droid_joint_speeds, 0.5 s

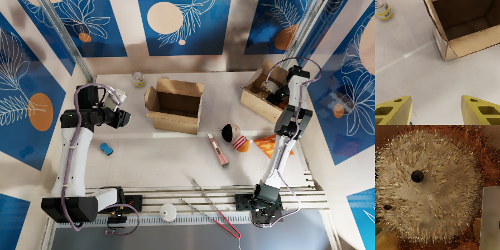R joints -21 146 139 -79 -20 -69, 490 -427 71, 17 31 -94, 77 -64 -7, 62. L joints 1 70 79 -63 20 25, 293 253 290, 56 -33 -76, -49 -87 1, 42. Camera -169 -5 998, 50 0 -87, -1 -100 -1

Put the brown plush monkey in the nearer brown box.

[0.00, 0.02, 0.03, -0.02, 0.00, 0.00, 0.33, 0.00, 0.00, 0.00, 0.00, 0.00, 0.00, 0.54]
